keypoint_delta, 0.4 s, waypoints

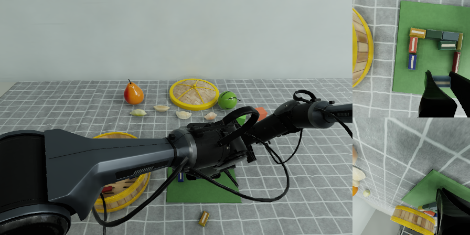R 153 488 380, -60 79 9, 31 34 -89, 0. L 59 447 269, -7 95 30, 99 5 9, 30. Camera 507, 0 68 73, 100 0 0

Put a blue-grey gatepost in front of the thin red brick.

R500501500501502498502502498 L520515490507497505517500511
